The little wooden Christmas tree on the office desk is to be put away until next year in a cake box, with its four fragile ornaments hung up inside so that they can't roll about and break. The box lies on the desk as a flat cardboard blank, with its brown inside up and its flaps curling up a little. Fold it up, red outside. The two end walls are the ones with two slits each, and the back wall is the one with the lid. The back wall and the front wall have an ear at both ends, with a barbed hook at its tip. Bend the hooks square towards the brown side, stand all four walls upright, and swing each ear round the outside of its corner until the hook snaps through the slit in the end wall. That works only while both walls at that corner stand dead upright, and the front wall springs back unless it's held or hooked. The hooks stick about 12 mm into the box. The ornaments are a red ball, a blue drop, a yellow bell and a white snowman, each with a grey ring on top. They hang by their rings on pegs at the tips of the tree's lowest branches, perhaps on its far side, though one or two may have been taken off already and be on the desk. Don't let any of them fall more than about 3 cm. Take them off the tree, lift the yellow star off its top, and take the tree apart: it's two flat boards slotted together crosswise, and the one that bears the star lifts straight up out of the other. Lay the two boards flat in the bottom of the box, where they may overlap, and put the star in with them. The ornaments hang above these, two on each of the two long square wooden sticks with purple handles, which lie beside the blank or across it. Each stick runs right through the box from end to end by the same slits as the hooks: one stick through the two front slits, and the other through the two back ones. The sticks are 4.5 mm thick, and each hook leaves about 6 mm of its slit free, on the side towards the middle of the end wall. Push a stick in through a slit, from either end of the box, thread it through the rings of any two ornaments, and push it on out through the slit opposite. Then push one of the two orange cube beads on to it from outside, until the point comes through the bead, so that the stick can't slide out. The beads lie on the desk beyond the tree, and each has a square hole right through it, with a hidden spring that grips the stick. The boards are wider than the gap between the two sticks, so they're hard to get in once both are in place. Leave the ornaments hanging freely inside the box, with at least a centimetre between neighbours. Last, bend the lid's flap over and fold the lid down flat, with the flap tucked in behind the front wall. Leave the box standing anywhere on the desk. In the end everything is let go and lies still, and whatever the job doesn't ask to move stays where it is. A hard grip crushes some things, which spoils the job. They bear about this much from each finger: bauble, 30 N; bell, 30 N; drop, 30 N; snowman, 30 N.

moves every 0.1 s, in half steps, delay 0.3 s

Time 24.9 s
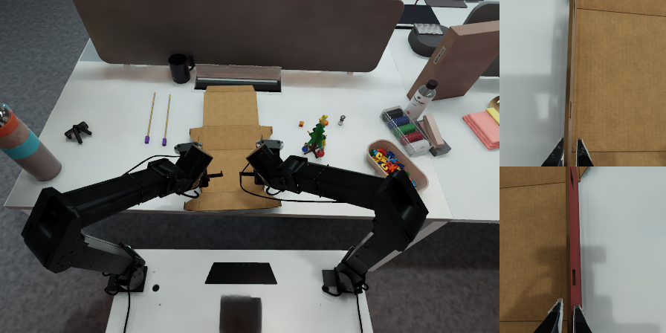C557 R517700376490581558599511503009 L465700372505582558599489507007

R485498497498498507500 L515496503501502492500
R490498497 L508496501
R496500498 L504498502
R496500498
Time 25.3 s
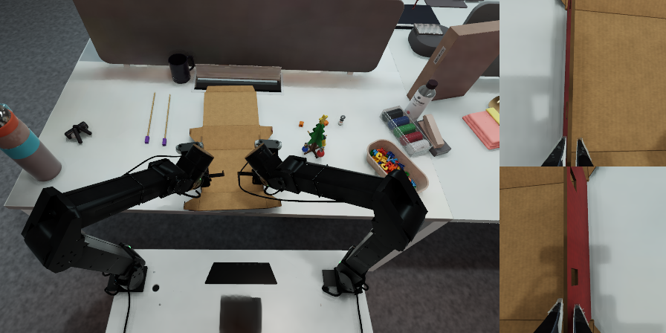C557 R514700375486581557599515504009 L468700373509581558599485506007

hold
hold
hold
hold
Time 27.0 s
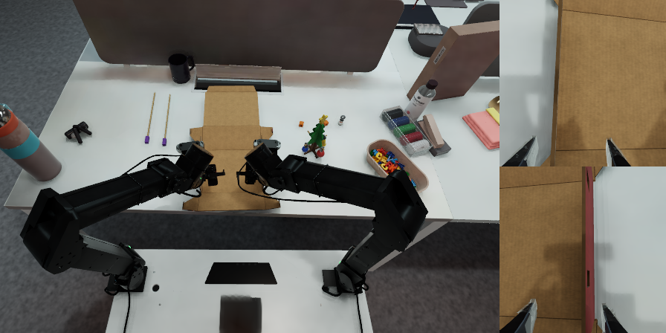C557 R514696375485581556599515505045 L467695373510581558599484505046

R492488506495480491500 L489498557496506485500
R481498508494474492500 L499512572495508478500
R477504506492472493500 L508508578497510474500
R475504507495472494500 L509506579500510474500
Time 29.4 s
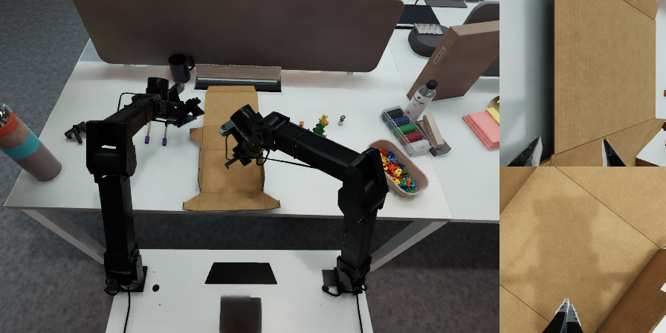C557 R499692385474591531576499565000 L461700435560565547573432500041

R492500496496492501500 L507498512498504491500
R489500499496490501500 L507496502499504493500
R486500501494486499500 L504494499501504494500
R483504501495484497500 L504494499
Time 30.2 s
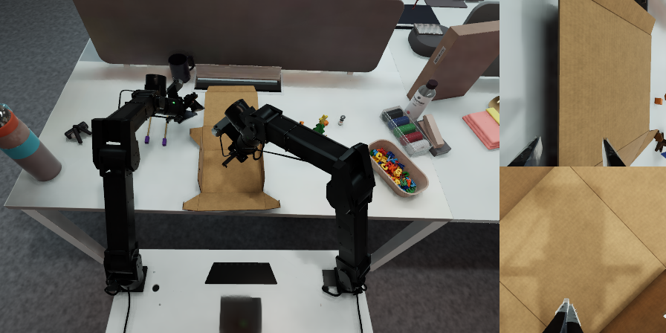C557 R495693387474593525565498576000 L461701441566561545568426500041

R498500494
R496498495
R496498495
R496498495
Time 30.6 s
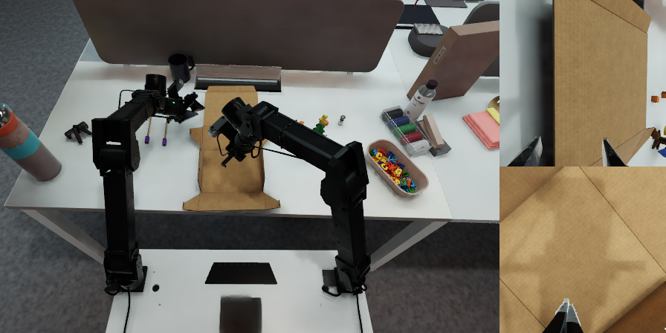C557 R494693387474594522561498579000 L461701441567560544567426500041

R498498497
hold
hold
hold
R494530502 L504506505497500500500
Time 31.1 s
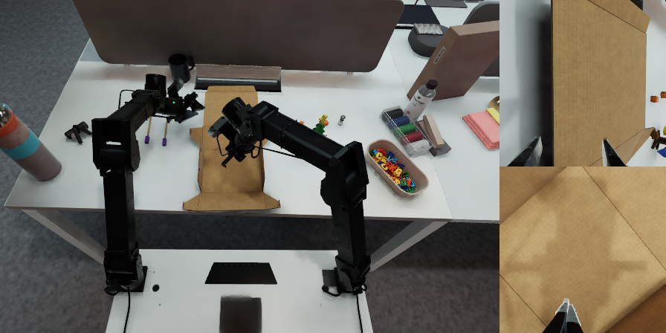C557 R494693386473594521561500579000 L461701441567560544567425499041

R490560503 L509512511
R488562501 L509516508
R487564503 L513520507494502499500
R484566505 L517520512494502499500
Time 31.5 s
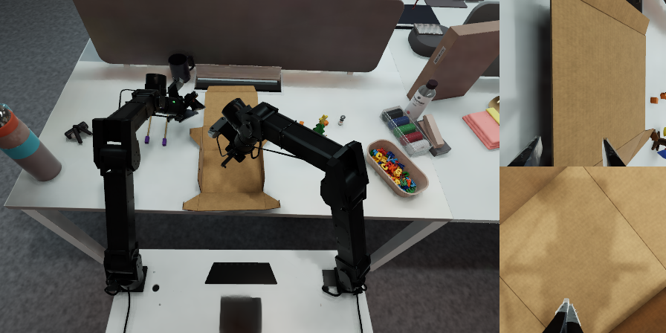C557 R493696386473594521561500579000 L462701443567559545567425499041

R488550504 L512514506
R491540502 L517516505
R491536502 L520516509
R492548499 L526522513
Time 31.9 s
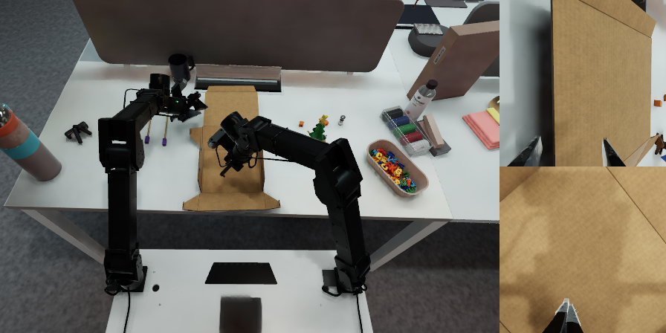C557 R492708387473594520560500580000 L464704445568560543566425499041

R492552499 L526524513
R493532501 L517490502509502493500
R496514501 L510460490520508484500
R499508498 L507438479525518477500
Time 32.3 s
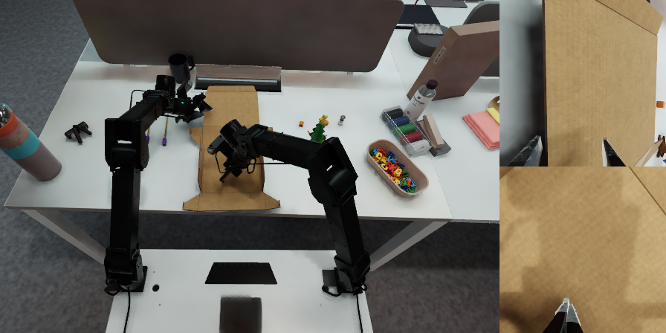C557 R491717387473594520560500580000 L469708447569560541566425499041

R500508497 L502426480530522476500
R500510497 L505432473529528479500
R502510496 L510430467529532479500
R502510496 L512430460534532488500
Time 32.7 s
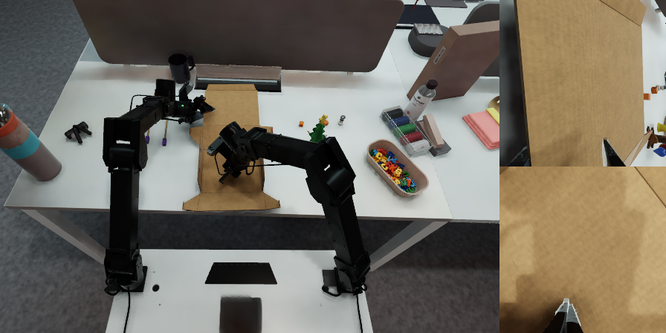C557 R490717387472594521560500580000 L470705444576550542559420489041

R502508496 L513430452540530496500
R502508496 L513434446541530503500
R502508496 L514438443541530503500
R502508496 L514446440539528507500
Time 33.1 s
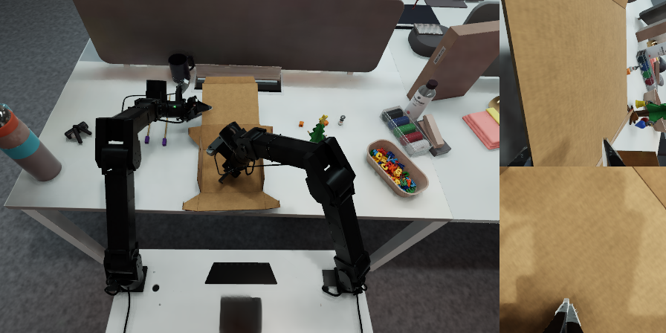C557 R490717387472593522561500580000 L469696438585537537549420465041

R502508496 L515452435537528511500
R502508496 L515458432537526514500
R502508496 L515464432535524516500
R502508496 L517474454523518507500
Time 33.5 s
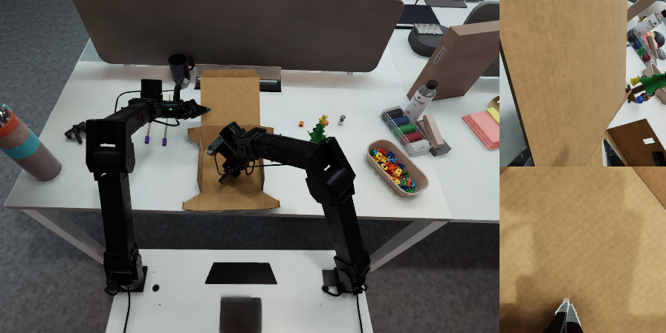C557 R490717387472593522561500579000 L469689430587536533549435442041

R502508496 L518480458521516507500
R502508496 L517480454522514505500
R502508496 L517480454521514507500
R502508496 L516482462518512504500
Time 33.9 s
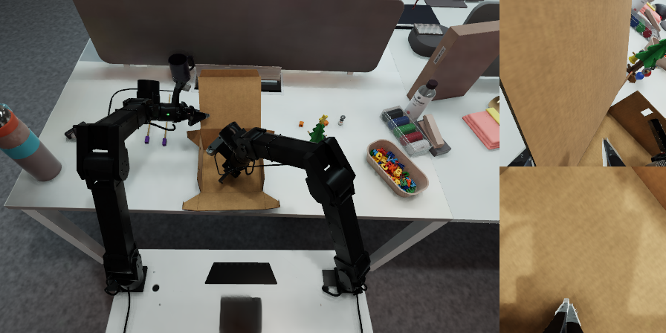C557 R490717387472593522561500579000 L469685423587538532549449429041

R502506496 L517484466517510502500
R502506496 L518486468514510499500
R502506496 L517486476509508498500
R502506496 L517486476509510498500
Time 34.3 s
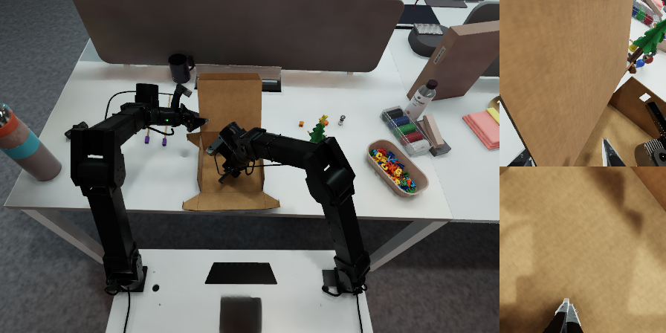C557 R490717387472593522561500579000 L469684417585540534549462422041

R502506496 L518488471509510498500
R502506496 L518486468512510499500
R502506496 L518488471510508500500
R502506496 L518488478506508498500
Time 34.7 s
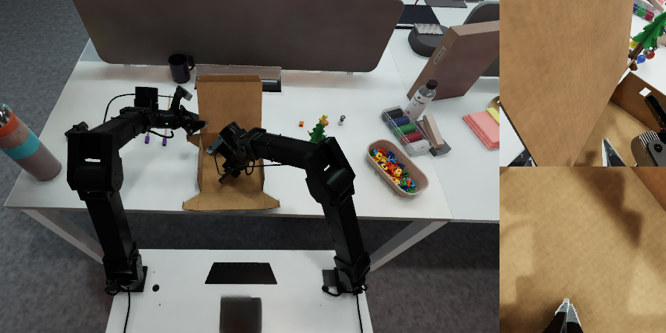C557 R490717387472593522561500579000 L469684415585540535549467419041

R502506496 L518488484502508496500
R502506496 L518488484501510494500
R502506496 L518488484501510494500
R502506496 L518488484501510494500
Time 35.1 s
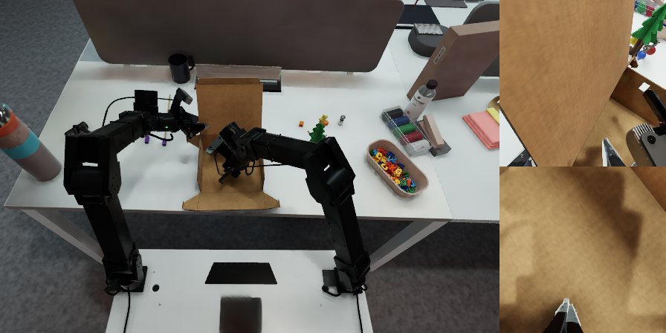C557 R490717387472593522561500579000 L469684413584540537550471418041

R502506496 L516488485501508494500
R502506496 L514490486501508494500
R502506496 L511492489499506496500
R502508496 L513492490499506496500
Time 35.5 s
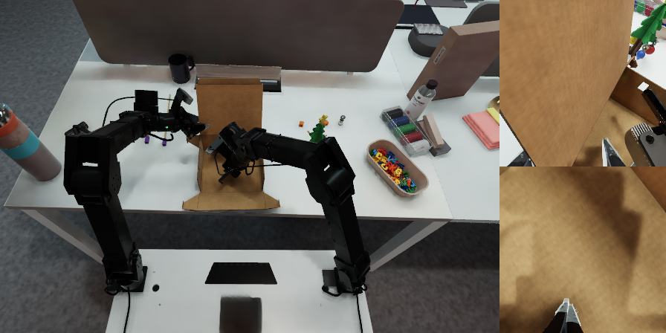C557 R490717388472593522561499579000 L470684413584540536549472417041

R502508496 L511494491499506496500
R501508494 L508496494
R501508494 L507496492
R501508494 L507496492
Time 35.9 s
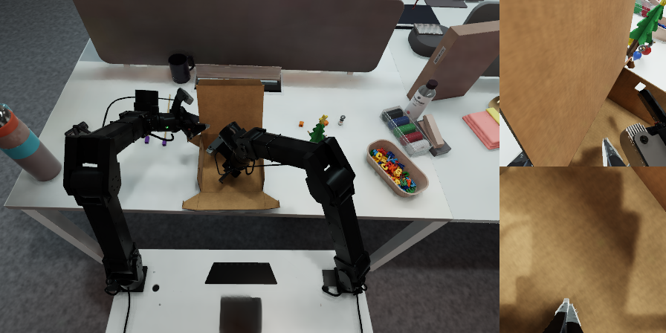C557 R490717388472593523561499579000 L470683412585539536548472417041

R501508494 L506498495
R501508494 L506498495
R501508494 L506498495
R501508494 L505498493
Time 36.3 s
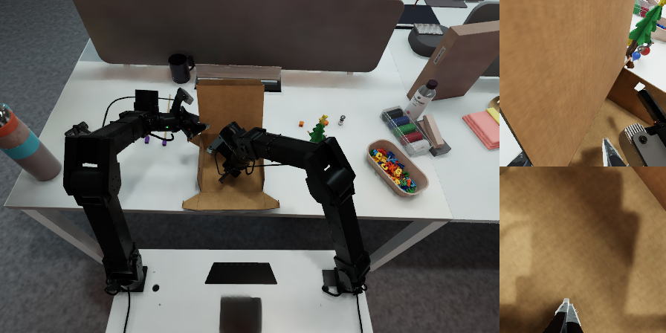C557 R490717388472593523561499579000 L470683412585539536547472417041

R499508493 L505500493
R499508493 L506500495
R501508494 L506500495
R501508494 L503500495
R499510493 L506500495
R499510493 L506500495
R501508494 L505500496
R501508494 L501498507493504498500
R499508493 L496496518488504497500
R499510493 L490500529484504500500
R497512490 L480502533484500502500
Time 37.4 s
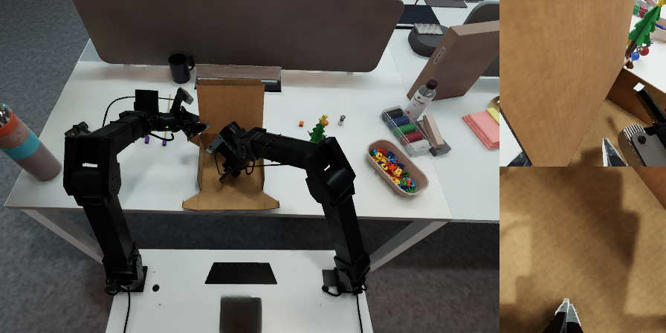C557 R490717388473593523561498579000 L470682412586538535547471416041

R501480489 L457504526489496506500
R507448489 L436508520495490509500
R509438493 L432514521500486513500
R507416505 L425524524499482518500
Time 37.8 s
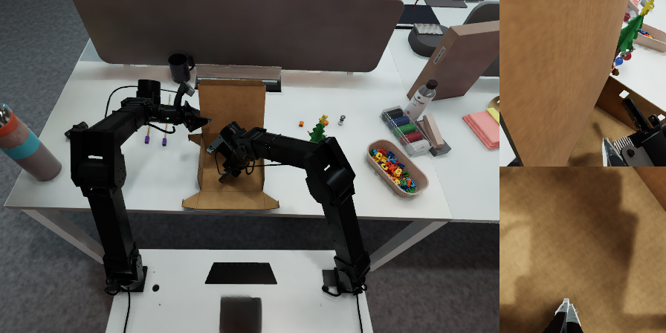C557 R490717388473593523561499579000 L472679414590536524538462416041

R506408508 L422524524498482520500
R508418504 L428526521498482520500
R510418503 L442546513492476532540
R514414502 L457560504485472542540
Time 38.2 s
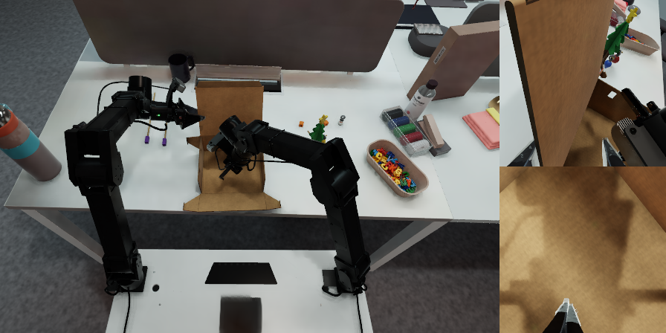C557 R492709386474595520561500579000 L467674413592532521534460415041

R512428503 L459556507485474542528
R518450504505514503530 L460558504485472545508
R527468502504528502530 L458566498481468550500
R533474507505540503521 L461570493478466556500
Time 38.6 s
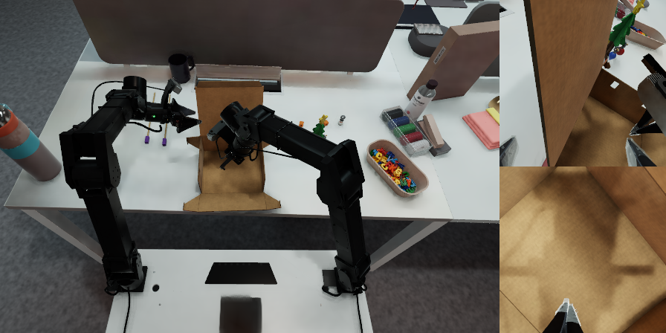C557 R493694387474594520561500579000 L465676410589541523540460418080

R535476508508542504500 L458570492476464557500
R534480511509544505500 L452558504485470545500
R536480513509544505500 L447544517493476533500
R534478514509544505500 L445534523497480525500
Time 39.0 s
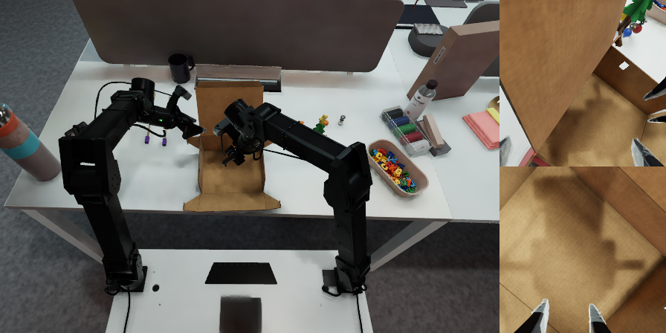C557 R499693386479594525575499566029 L467682405577559523554460426080

R536480513509544505500 L445532523499480524500
R536480513509544505500 L446532522499480524500
R537480511511544504500 L446532525499482524500
R536482513511542504500 L455528520500484523500
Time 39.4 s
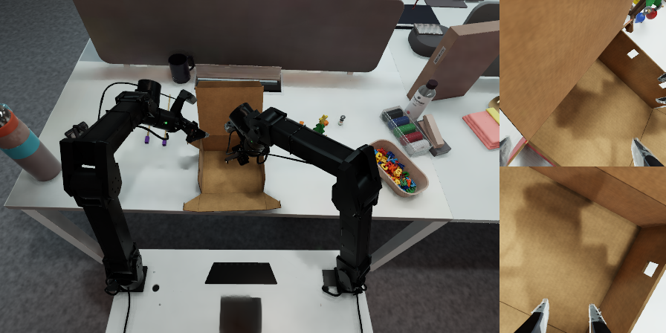C557 R505693386486594532589498545029 L467683404574563523556460428080

R530482512508536504500 L468522515501490517500
R524482511508530504500 L479518509500492513500
R517482509507520502500 L487512506499496508500
R518482506507516502500 L491508505499496506500
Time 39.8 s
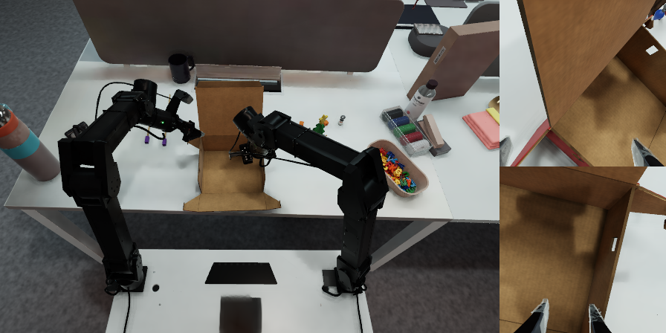C557 R510693387493593537597498525029 L462685406569567527563463431080

R519482508507518502500 L494504502
R522482508508522501500
R522482508508522501500
R518482506506516501500
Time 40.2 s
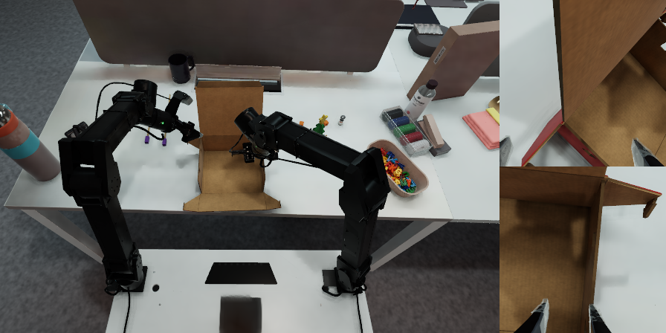C557 R513694387497592538599498513029 L460687406565570528566466433080

R512482506506510501500
R508482507506506501500
R506480508506504501500
R506480508506502501500
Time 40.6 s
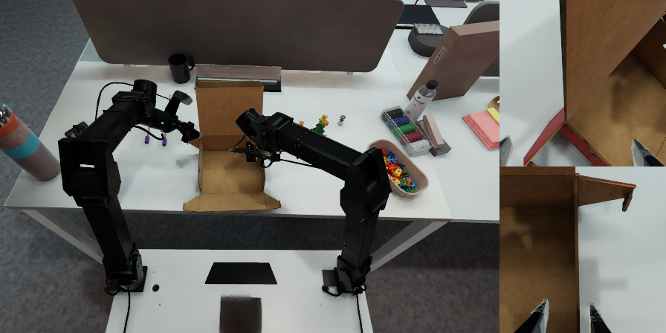C557 R515694387501592539600498503029 L460687407565570529566466433080

R506480508506502501500
R503484508
R501492504
R501496502
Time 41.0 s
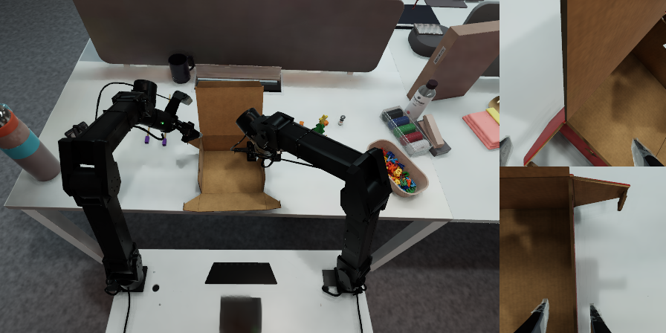C557 R516693387501592540600498502029 L460687407565570529566466433080

hold
hold
hold
hold
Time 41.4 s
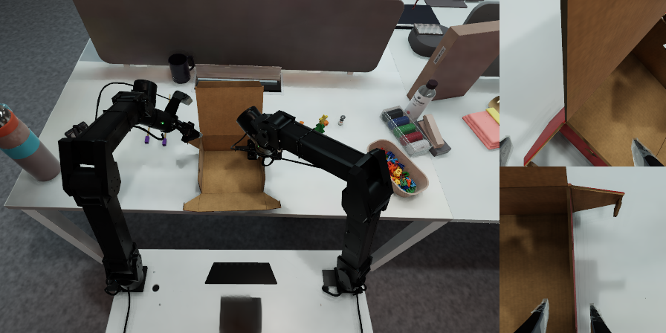C557 R516691388501591542600498501029 L460687407565570529566466433080

R501518502501498502500 L498504497500498500500
R501536502500496503500 L495508491500494500500
R500550503501494504500 L495524494
R494550502499492506500 L498536501
R491530502499494506500 L498544504
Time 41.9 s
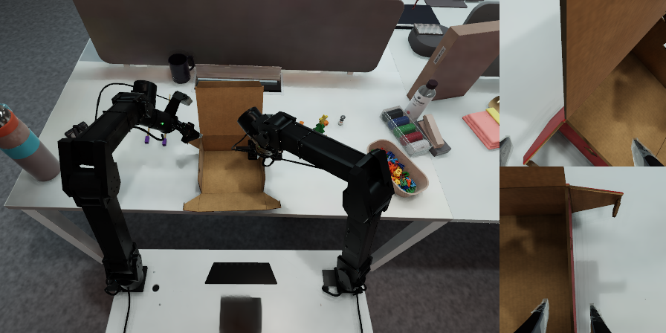C557 R516693388501591542600498501029 L460688406565570529567466434080

R491512502 L499544506
R493508501 L500532503
R496508498498498501471 L506518495501496502495
R496508498498498501471 L512510486501494502495
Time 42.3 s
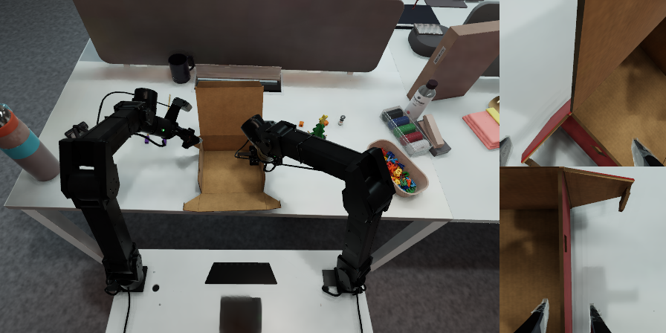C557 R517699389499590543600500503029 L459694405564570531568466435080

R495508497498498501484 L510504490
R498508497 L509500495502490503495
R498506497 L509502493502482503500
R498506497 L509502493503474508500
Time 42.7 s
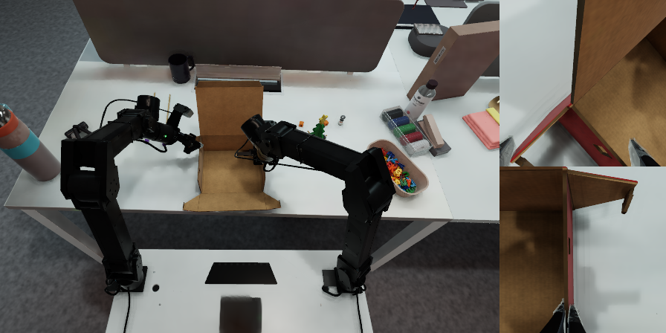C557 R516699389498590543600501504003 L460697404563571532570467437076

R498506497 L510502497505472509500
R498506497 L510504500505468509492
R498506497 L508504501505468509492
R498506497 L510504503505468509495
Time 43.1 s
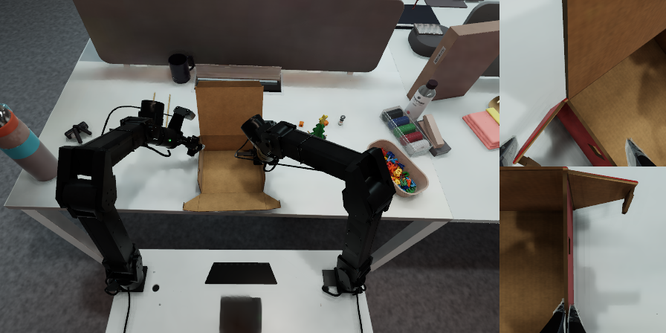C557 R516699389498590543600501504003 L461698402555573541579472445072

R498506497 L510504503503468510500
R498506497 L507502502503468510489
R499504498 L504504502500468510489
R499506498 L504500502501480504493
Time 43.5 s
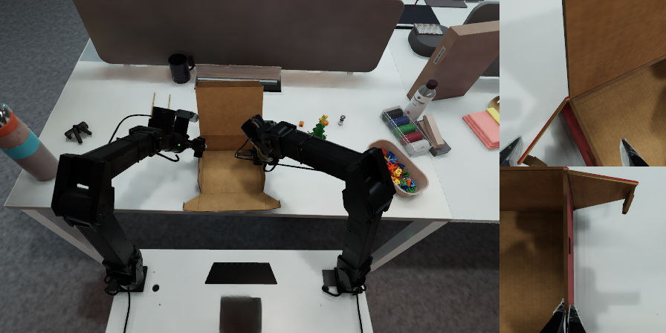C557 R516699389497590543600501504003 L462699402539575553590480462065

R498506497 L507498502501492502500
R499504498 L505498503
R499504498 L504498502
R498506497 L504498502
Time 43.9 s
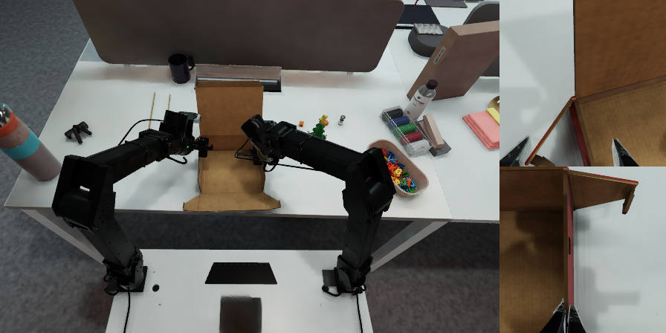C557 R516699389497590543600501504003 L462700402525577558596486477054

R498504497 L506498501
R499504498 L504498502
R499504498 L504498502
R499504498 L504498502
R499504498 L504498502
